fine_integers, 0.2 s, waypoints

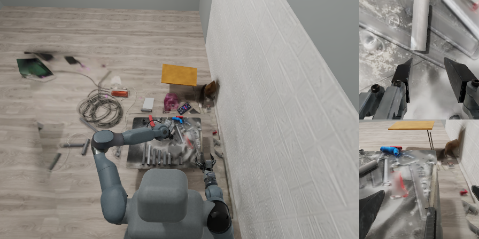R 409 -211 119, 94 14 -32, 15 -99 -1, 101. L 562 33 60, 31 -14 -94, -39 -92 1, 38. Camera -81 -47 1403, 51 1 -86, 3 -100 1
40881,-21070,11908,-24691,-1788,-17786,10140,56207,3302,5986,29626,-6025,5133,3806

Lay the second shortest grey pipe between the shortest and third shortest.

40881,-21070,11908,-24690,-1788,-17786,10140,59969,2966,5755,29256,-7201,5241,4028
